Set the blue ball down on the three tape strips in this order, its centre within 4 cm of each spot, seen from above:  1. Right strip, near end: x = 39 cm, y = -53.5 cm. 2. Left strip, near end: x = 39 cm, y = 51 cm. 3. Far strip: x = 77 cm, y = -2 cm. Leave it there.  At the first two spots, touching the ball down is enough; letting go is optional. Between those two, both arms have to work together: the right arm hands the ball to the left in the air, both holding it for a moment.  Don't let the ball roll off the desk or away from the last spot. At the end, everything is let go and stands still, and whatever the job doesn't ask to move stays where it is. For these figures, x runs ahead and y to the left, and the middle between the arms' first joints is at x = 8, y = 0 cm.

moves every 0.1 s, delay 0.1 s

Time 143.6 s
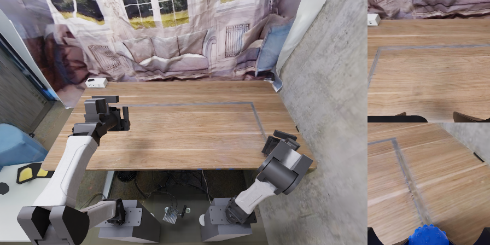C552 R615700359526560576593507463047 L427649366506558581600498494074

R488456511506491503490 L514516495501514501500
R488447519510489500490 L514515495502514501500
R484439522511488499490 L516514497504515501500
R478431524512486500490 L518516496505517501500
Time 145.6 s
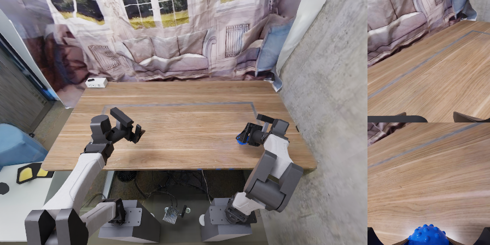C552 R568678365461559571588547509047 L445654367554530579577519439074

R465457515511490505490 L511522496500513501500
R465458514510490506490 L512522496500513501500
R461459514510489508490 L512520496503514501500
R453459514510487509490 L514520497504516502500
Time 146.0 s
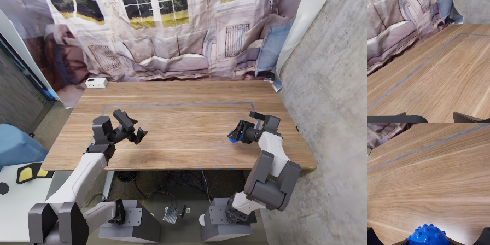C552 R557675367450555567582554518047 L449656368563526573569525432074

R463462512509490508490 L511521495501513501500
R463464512508490508490 L511520495501513501500
R460466513508489509490 L513519496503514501500
R452467513508487511490 L514520496504516501500
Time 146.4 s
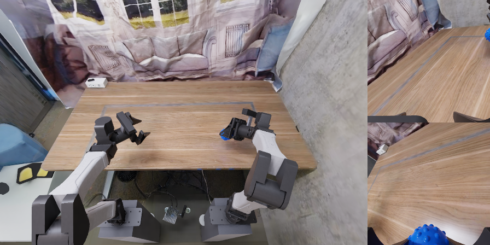C552 R544672369437548562575560529047 L453657369573521565558532425074

R462470510506490510490 L511521494501513501500
R462473508504490510490 L512520494501513501500
R458474509504489511490 L513517495503514501500
R450475509504486512490 L515518496504516502500
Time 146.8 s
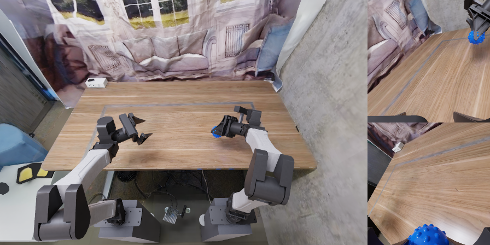C552 R532670372428541555566565538047 L456659369580519557548537421074

R461475505503489510490 L513517495502513501500
R461476504502489511490 L513514496504514501500
R458474507504489511490 L514511497505515501500
R450476506503486513490 L516512498506517501500
